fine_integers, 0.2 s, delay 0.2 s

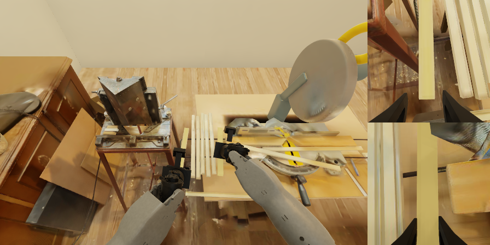R 550 -112 73, 54 7 -84, -10 -98 -14, 24. L 429 79 115, 57 -8 -81, -14 -99 0, 39. Base. Head 0 56. Camera 163 63 823, 58 0 -81, 1 -100 1
55006,-11167,7347,-29055,2049,-8448,2359,42946,7929,11542,29463,-2111,9418,3883,0,0,0,0,9736

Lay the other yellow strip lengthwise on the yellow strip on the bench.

54921,-11276,7588,-28959,1329,-8355,0,44856,8171,10476,29593,-2140,9375,4012,0,0,-5,0,9730
